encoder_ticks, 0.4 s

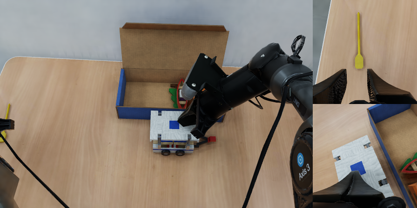R joints -2 99 -61 42 66 -87, 299 -14 110, -2 62 -79, 92 -29 -25, 0. L joints 52 102 -63 -19 43 56, 261 426 65, 34 6 -94, 18 -98 0, 30. Camera -30 23 655, 56 4 -83, 7 -100 0
2027,3171,1349,2526,2794,1056,0,2640,3206,1330,1832,2537,2683,30

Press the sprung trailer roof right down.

2028,3179,1358,2528,2784,1041,0,2633,3222,1339,1825,2511,2686,30
